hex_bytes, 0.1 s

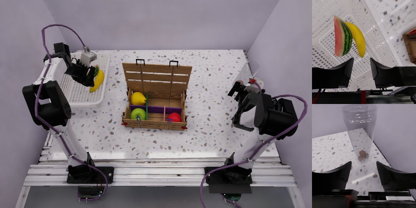R 458 779 537, 33 13 93, 94 2 -34, 86. L -356 755 572, 32 84 43, 83 -2 -56, 57. Camera 850, 0 87 50, 100 0 0

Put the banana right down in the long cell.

8008008008008008000008007FD8197F98028005B0
